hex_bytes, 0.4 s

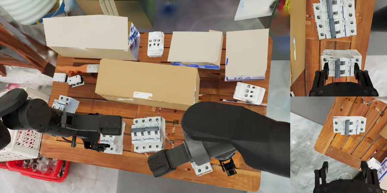R -25 715 59, 0 100 1, -35 -1 94, 71. L -319 768 112, 26 97 -3, -9 -1 -100, 52. Camera 866, -26 93 25, 96 27 0

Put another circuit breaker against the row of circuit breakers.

80080080080080080000688A7E181C83281576BDB3
